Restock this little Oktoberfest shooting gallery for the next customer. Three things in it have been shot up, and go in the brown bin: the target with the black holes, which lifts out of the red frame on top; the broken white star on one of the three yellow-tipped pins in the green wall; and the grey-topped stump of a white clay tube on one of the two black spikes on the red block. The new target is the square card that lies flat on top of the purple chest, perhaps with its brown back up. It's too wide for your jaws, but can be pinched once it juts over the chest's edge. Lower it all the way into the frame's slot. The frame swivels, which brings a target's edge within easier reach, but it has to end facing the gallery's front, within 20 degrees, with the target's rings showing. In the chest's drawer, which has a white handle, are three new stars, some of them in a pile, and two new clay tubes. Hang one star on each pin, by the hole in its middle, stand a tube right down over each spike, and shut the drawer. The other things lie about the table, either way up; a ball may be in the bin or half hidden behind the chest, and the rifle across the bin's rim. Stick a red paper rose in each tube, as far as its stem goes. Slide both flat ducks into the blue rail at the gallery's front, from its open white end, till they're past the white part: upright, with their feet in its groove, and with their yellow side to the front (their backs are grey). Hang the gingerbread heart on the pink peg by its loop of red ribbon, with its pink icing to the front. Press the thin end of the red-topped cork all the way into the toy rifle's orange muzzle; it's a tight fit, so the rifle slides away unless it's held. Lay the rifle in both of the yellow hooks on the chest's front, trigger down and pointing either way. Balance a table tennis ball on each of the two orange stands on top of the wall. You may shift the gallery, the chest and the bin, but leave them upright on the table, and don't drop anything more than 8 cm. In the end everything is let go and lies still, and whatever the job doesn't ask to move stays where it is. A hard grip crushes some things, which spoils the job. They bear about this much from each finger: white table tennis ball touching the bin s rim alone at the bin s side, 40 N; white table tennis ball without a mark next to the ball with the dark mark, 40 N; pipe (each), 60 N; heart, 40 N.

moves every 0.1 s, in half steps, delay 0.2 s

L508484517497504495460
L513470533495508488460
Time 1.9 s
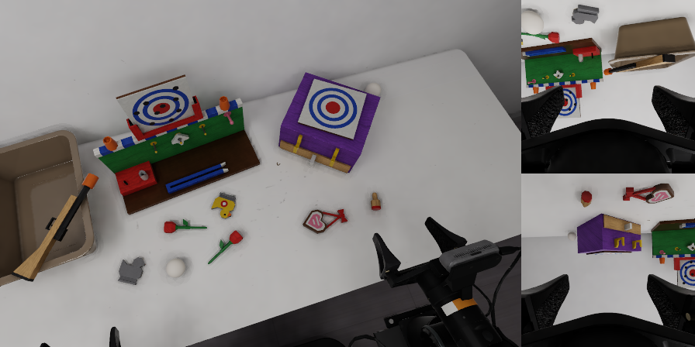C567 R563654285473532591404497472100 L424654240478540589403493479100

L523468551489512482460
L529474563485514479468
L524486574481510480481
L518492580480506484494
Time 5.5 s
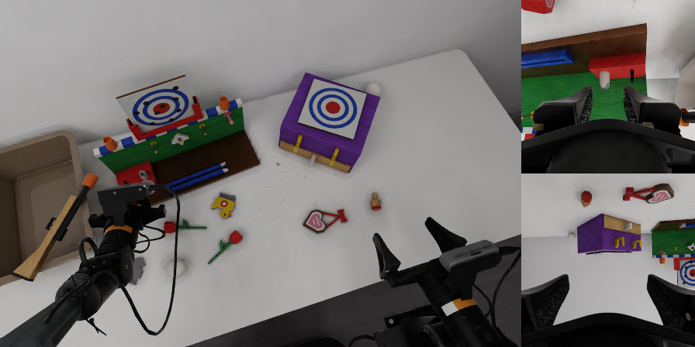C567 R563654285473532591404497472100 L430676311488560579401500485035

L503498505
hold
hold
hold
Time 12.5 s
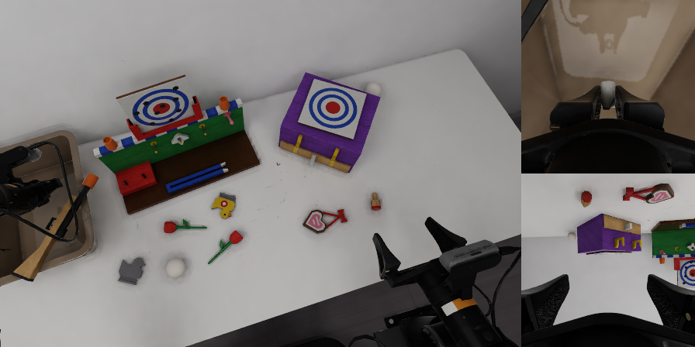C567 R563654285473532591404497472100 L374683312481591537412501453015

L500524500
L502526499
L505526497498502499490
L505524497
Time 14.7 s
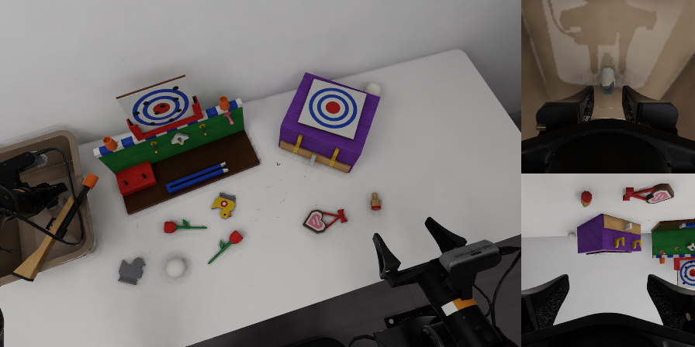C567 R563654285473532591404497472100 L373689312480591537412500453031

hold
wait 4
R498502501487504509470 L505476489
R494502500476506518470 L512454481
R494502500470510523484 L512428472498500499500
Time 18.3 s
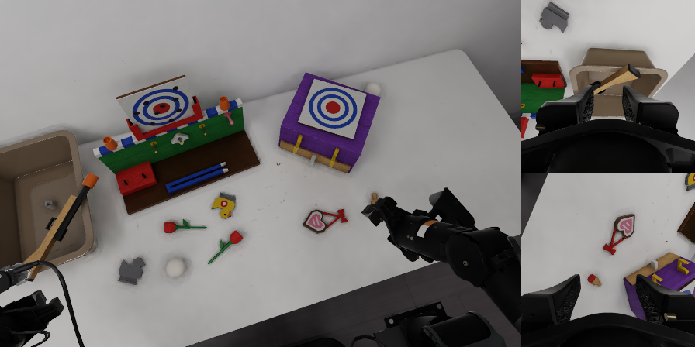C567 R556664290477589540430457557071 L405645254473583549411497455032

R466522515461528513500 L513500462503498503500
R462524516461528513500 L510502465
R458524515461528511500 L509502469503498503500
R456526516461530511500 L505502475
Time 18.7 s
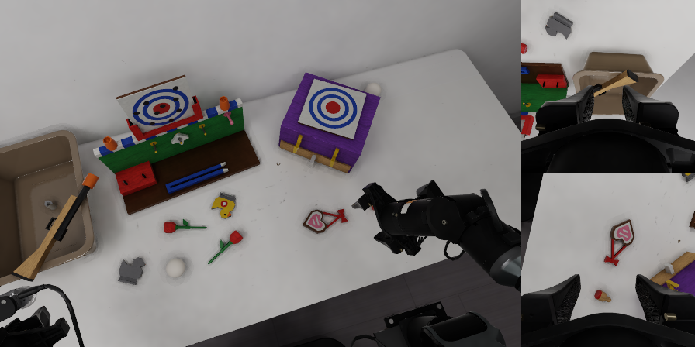C567 R551668293476595521445469578071 L409644247472581552411498455032

R454530515461530511500 L504502478
R450534514461530511500 L503502482501498502500
R450536512464528510500 L501502484
R462526508473520507500 L500500487
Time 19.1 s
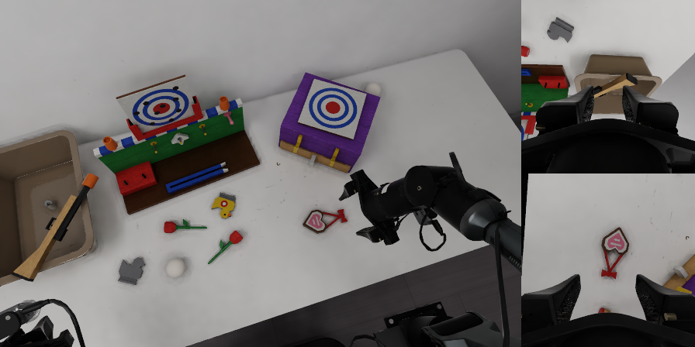C567 R546672296473596508459481589071 L411645245471580553411498455032

R470526504480514504500 L498498491
R475526501486510504500 L498498493
R475526499489506503500 L498500493
R479522502493506504500 L498500493
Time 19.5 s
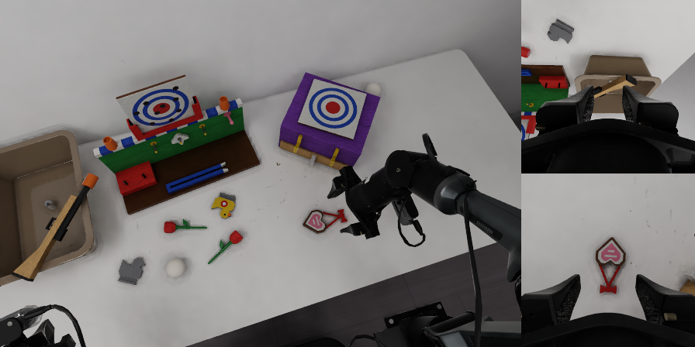C567 R539678299470595497472495596071 L411645243471579554411498455032

R482518505495506503500 L498500493
R484516506495504503500 L498500493
R484516504496504501500 L499500496
R484514504
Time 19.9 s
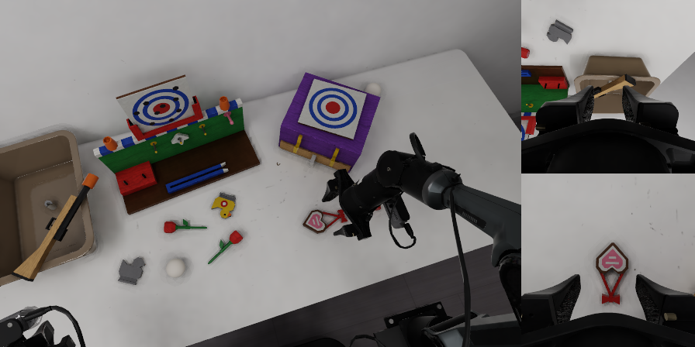C567 R537682298468595493476498597071 L411645243470579554411497455032

R484514504497504503500
R489508503
R491504502
R494502500
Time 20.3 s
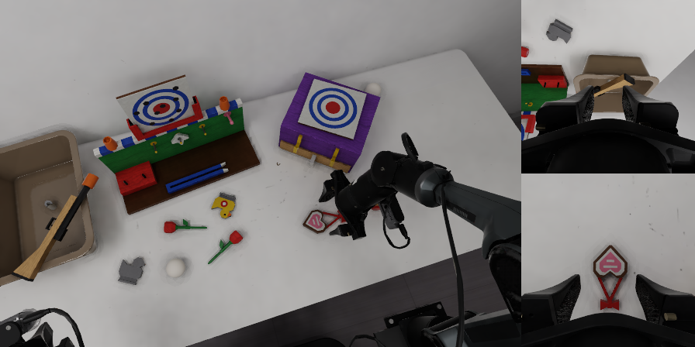C567 R535684299468594493478500597071 L411644242470578554411497455032

R496502501
R496502501
R496502501
hold
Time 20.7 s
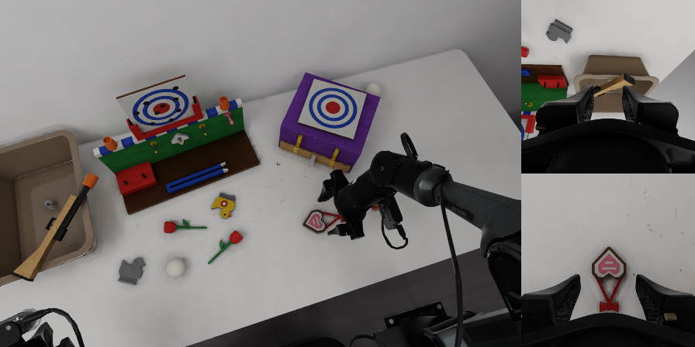C567 R535684299467594493479500598071 L411644242470578554411497455032

hold
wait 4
R496516499
R490528499
R490534499
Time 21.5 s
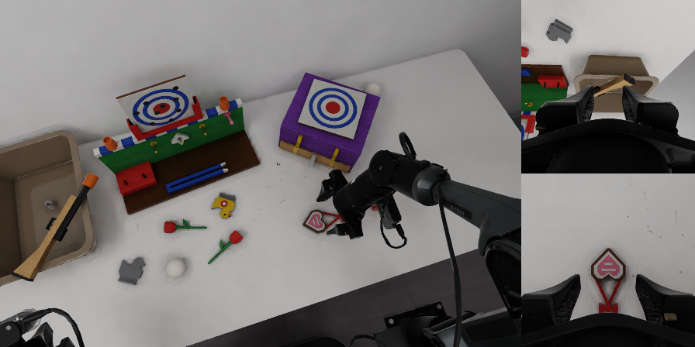C567 R534685299467594492478500598071 L411645242470578554411497455032

R491532495
R497524495
R498520491
R498520491
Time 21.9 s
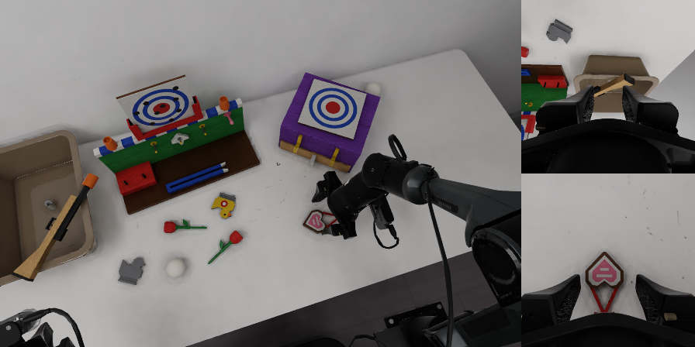C567 R532689300466594493478499598071 L411645242470578554411497455032

R499520489
R499522489
R499522489
R501516490
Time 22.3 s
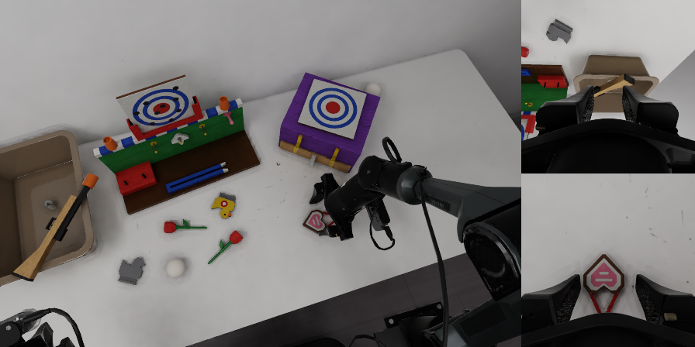C567 R531691300466594493478499598071 L411645242470578554411497455032

R503510490
R505506491
R505506491
R505506491
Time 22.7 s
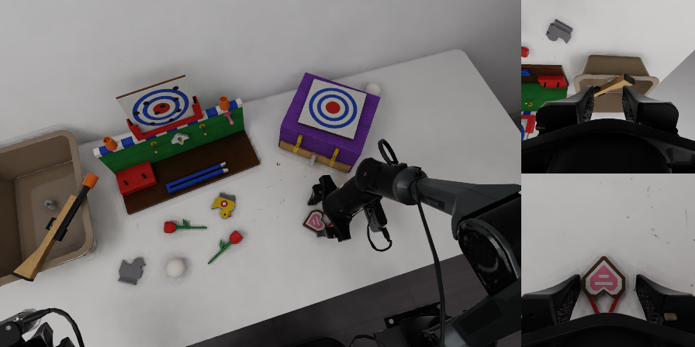C567 R531693300466594493478499598071 L411645242470578554411497455032

R504504493
R504504495
R504504495
R504504495
R504504495
R504504495
R504504495
R504504495
R504504495
R504504495
R504502495
R503502497499500498495
R503502497499500498495
R503502497501500498490
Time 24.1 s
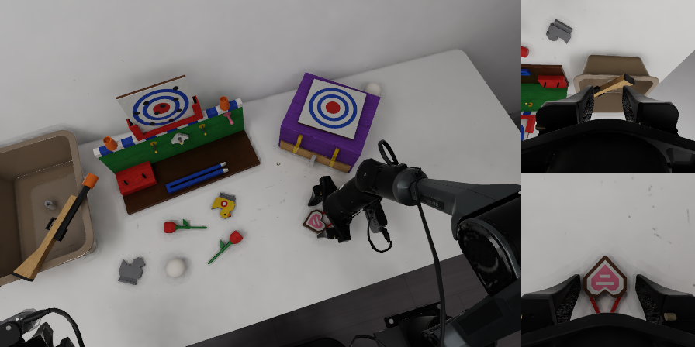C567 R531693299466594493478500598070 L411645242470578554411497455032

R502502499500500500490
R502502499500500500490
R501502498498500499490
R502502499499500498490
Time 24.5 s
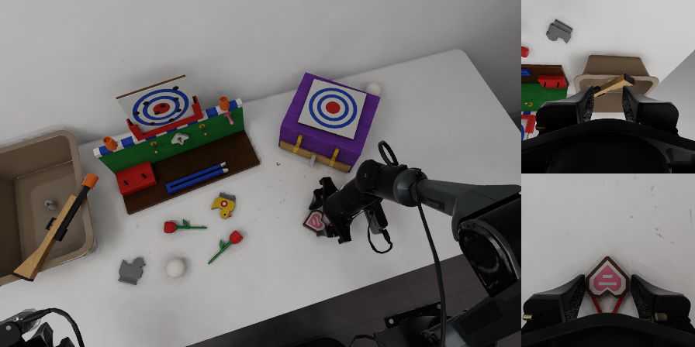C567 R531693299466594492478500598057 L411645242470578554411497455032

R502502501500500500490
R501502502500500500495
R502502501500500500495
R500502500500500500495
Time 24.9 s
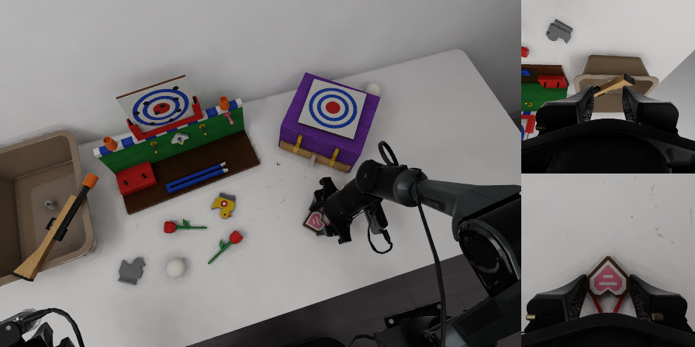C567 R531693298466594492478500598054 L411645242470578554411497455032

R500502500500500500505
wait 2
R501474498
R501448496
R496438505509490498500
R488432513521480500500
R477444527533472501500
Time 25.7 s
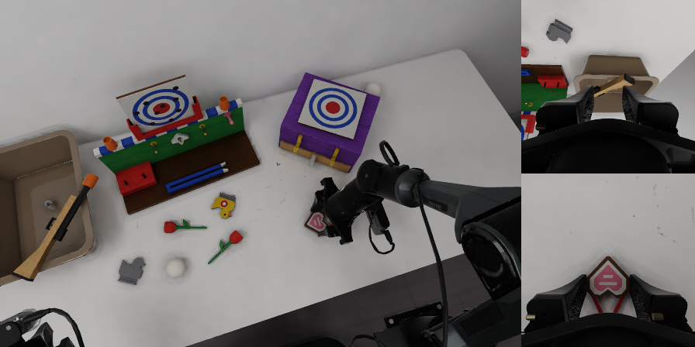C567 R531692298467594492478501598054 L411645242470578554411497455032

R472456531539468503500
R468464538543464502500
R467468540545464503500
R468472538546464501500
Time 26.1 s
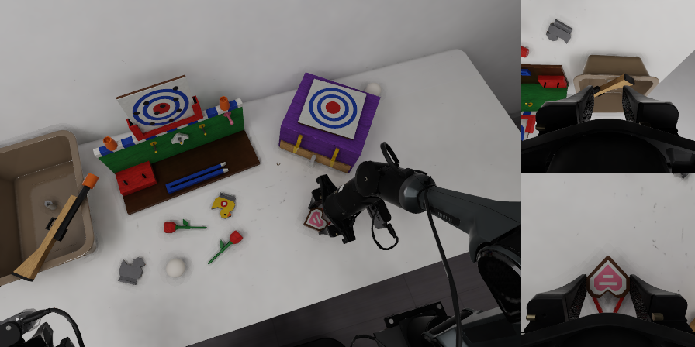C567 R530687299469595498464491593054 L411645242470578554411497455032

R468472538546464501500
R467470540546464501500
R467468542546464501500
R465466542548466500500
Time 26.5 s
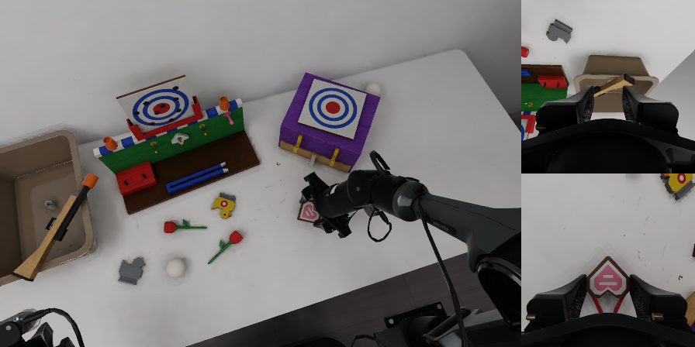C567 R526686302469595510449475582054 L411645242470578554411497455032

R465464542548466500500
R462462543549468498500
R464460546549468498500
R462460545549468498500
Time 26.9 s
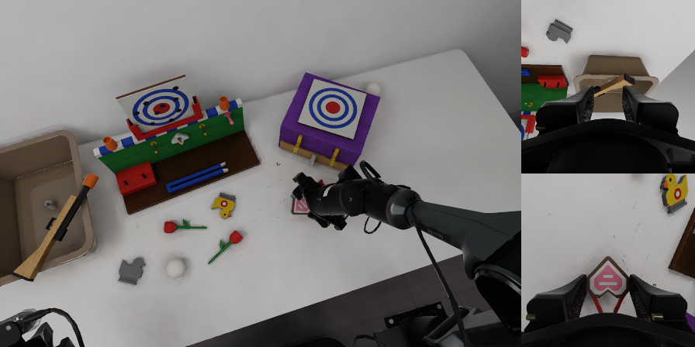C567 R522685308468591525433459562054 L411645242470578554411497455032

R462462545547468495500
R462464543548470493500
R462464543548470491500
R460462542549472490500
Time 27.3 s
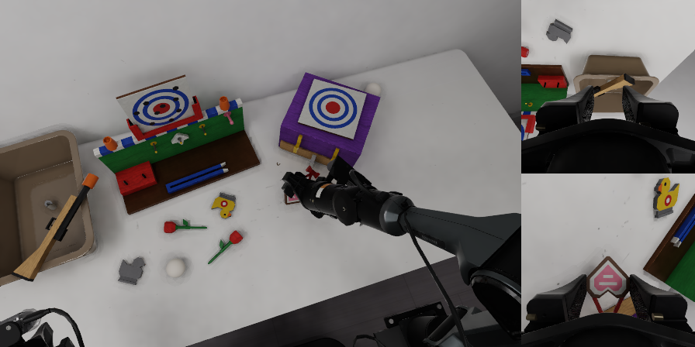C567 R518683313465586538424450542054 L411645242470578554411497455032

R460460542547474489500
R462460543547476489500
R460458544549476490500
R455454545549476490500
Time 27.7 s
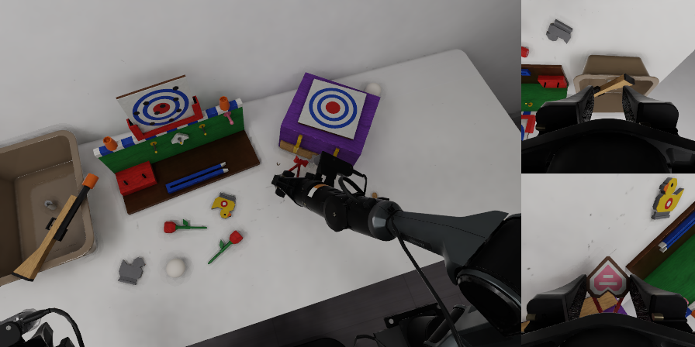C567 R513681318463578551415449516054 L411645242470578554411497455032

R453450545551474490500
R451448546551474488500
R447446545551476488500
R445446544551476488500
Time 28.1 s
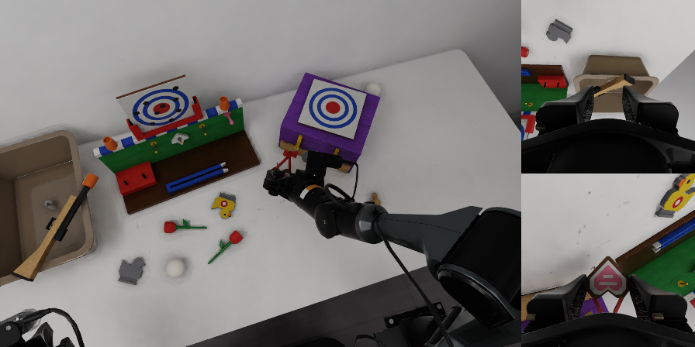C567 R509680323462569562410456495054 L411645242470578554411497455032

R443448544550476488500
R441450543550476488500
R438450540550476486500
R434452541550476486500
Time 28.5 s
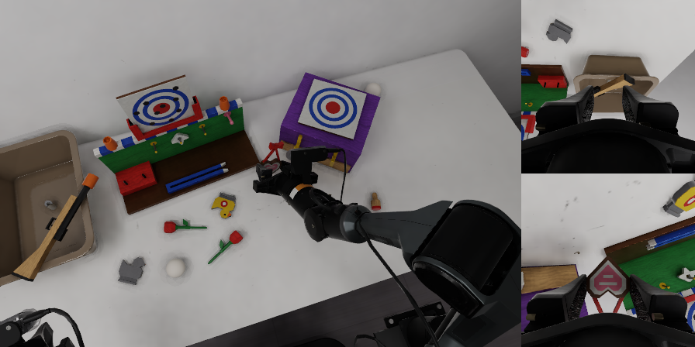C567 R504678328460558571409469474054 L411645242470578554411497455032

R431454542550476486500
R434456545543478490500
R443458544535482494500
R452460542528486496500
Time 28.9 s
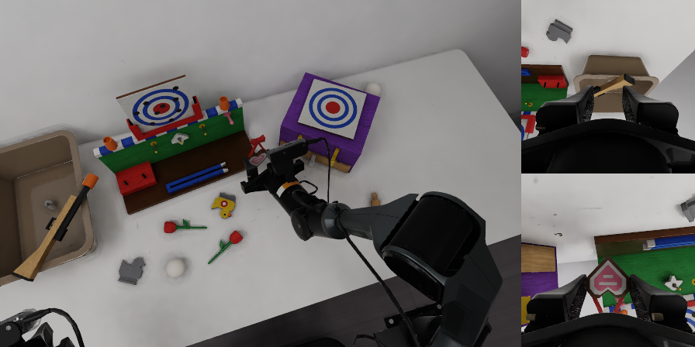C567 R496678333456547577411487457054 L411645242470578554411497455032

R460460538523490499500
R472460531518494501500
R478458531513498504500
R482458532510500507500
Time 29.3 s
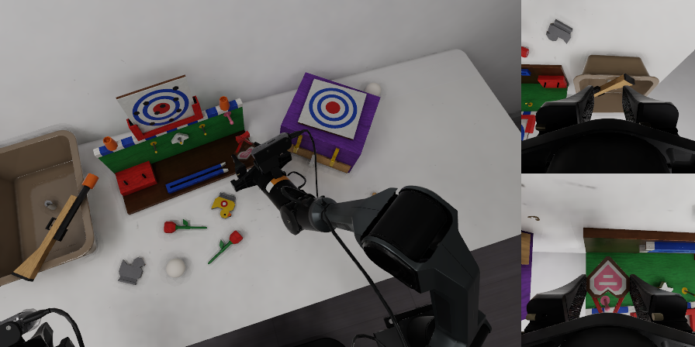C567 R489678338451541577415499447054 L411645242470578554411497455032

R482458532510500507500
R485462531508500507500
R483464530507500506500
R483464528507498506500
